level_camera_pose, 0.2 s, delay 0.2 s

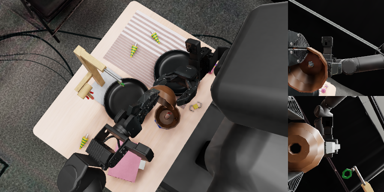R 59 775 154, -67 -30 -68, -72 50 49, 100. L 36 733 163, 63 19 75, 29 85 -45, 5. Camera 1058, 0 98 21, 100 0 0
R515694289433470432428550549100 L509683291563519575529585455005

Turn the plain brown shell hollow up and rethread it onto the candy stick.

R514694289433470432428550549108 L509684291563519575529585455000
